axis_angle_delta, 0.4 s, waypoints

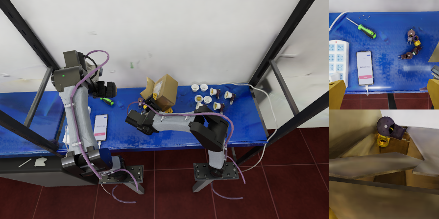R 302 21 171, 90 -37 -22, 42 68 59, 84. L 276 276 303, 46 -1 -89, 0 -100 1, 93. Camera -169 11 890, 51 0 -86, -3 -100 -2

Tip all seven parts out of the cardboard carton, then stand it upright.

right position: -2.8 -2.8 2.0; rotation: 0.89 -0.45 -0.10 32.0; gripper: 7.8
left position: 0.0 0.0 0.0
